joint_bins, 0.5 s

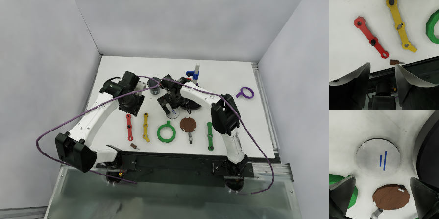R joints 46 126 105 -57 2 7, 314 8 57, 18 12 -98, 61 -79 2, 93. L joints -22 73 70 -69 -1 -1, 217 226 181, 30 -9 -95, -33 -94 -2, 41. Camera -159 42 930, 47 3 -88, 6 -100 0

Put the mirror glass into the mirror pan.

128 131 130 128 127 127 254 129 127 128 127 129 128 112
